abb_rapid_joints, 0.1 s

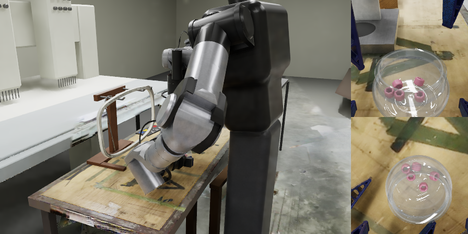R joints -81 -14 75 -108 -70 89 61, 180 81 86, 1 1 -100, -65 -76 -1, 85. L joints 8 52 -33 -90 -38 -55 41, 179 108 27, 17 -96 -21, -99 -17 1, 93. Camera -344 993 497, 49 -82 -30, -86 -52 0
T_ROB_R: MoveAbsJ [-81.1,-14.3,75.5,-108.1,-70.0,89.2,60.6], vmax, fine, tool0;
T_ROB_R: g_MoveTo 85.2;
T_ROB_L: MoveAbsJ [8.0,51.7,-32.7,-90.3,-38.3,-54.9,40.7], vmax, fine, tool0;
T_ROB_L: g_MoveTo 93.2;

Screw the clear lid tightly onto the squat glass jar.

T_ROB_R: MoveAbsJ [-83.3,-14.7,75.5,-108.6,-72.1,88.8,61.3], vmax, fine, tool0;
T_ROB_R: g_MoveTo 85.9;
T_ROB_L: MoveAbsJ [8.7,52.9,-32.1,-90.3,-37.9,-55.9,41.1], vmax, fine, tool0;
T_ROB_L: g_MoveTo 93.9;
